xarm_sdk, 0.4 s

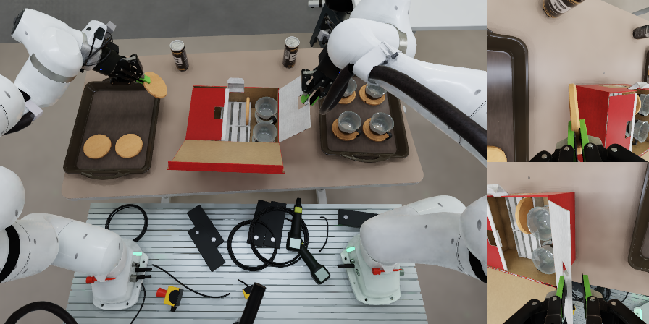R 382 -211 221, -8 35 -93, -8 -93 -35, 25. L 499 283 193, 12 -59 -80, 11 -79 60, 8. Camera -151 -9 959, 42 0 -91, -4 -100 -1
right.set_servo_cartesian([381.9, -211.2, 220.6, -159.6, 5.8, -2.5])
right.set_gripper_position(241)
left.set_servo_cartesian([499.4, 282.6, 193.0, 142.8, -1.5, 9.1])
left.set_gripper_position(76)

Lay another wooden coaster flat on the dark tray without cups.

right.set_servo_cartesian([381.8, -211.2, 220.5, -159.6, 5.8, -2.5])
right.set_gripper_position(234)
left.set_servo_cartesian([508.5, 334.1, 157.4, 136.9, -1.2, 10.7])
left.set_gripper_position(0)
